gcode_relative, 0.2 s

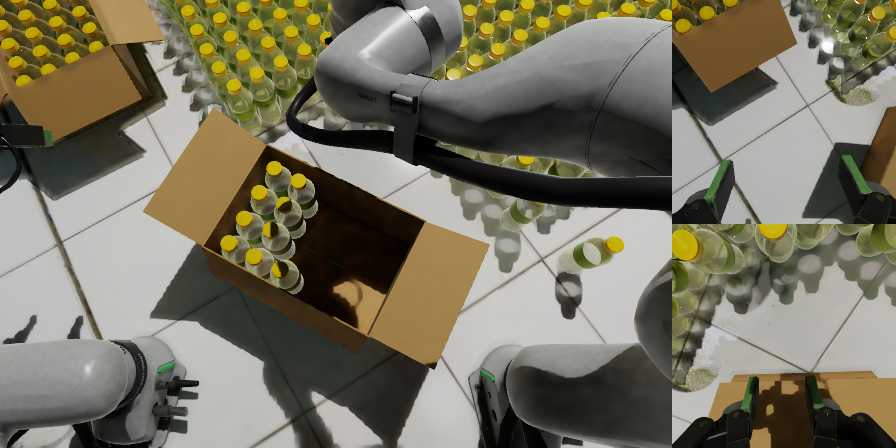R 488 -60 251, 6 0 -100, -47 -88 -3, 45. L 343 445 370, 44 -2 -90, 3 -100 4, 90. Camera 57 -47 925, 28 3 -96, 2 -100 -3

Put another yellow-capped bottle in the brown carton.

T1 G91 G1 X45.0 Y-21.2 Z-5.9 A0.0 B0.0 C0.2 S45.4
